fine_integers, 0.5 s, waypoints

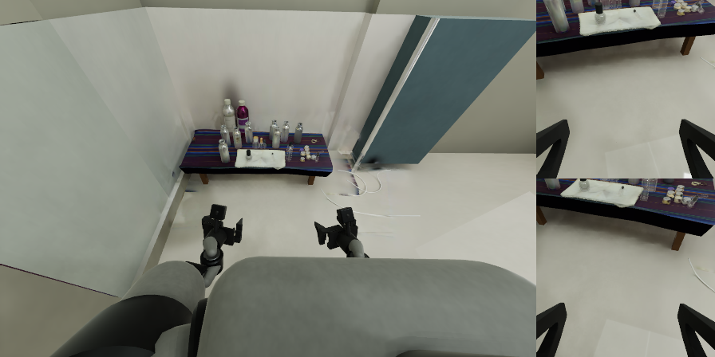R 378 -161 194, 86 26 -43, 28 -96 0, 89. L 383 200 196, 89 -18 -42, -21 -98 0, 89. Base. Camera 63 65 763, 68 -1 -73, 1 -100 2
37789,-16066,19375,-25112,-3626,-15782,8933,38261,20048,19586,25466,-2679,16280,8880,0,0,0

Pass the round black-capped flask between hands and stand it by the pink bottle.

37784,-16066,19370,-25123,-3627,-15776,8933,38261,20048,19586,25479,-2681,16257,8880,2379,241,0
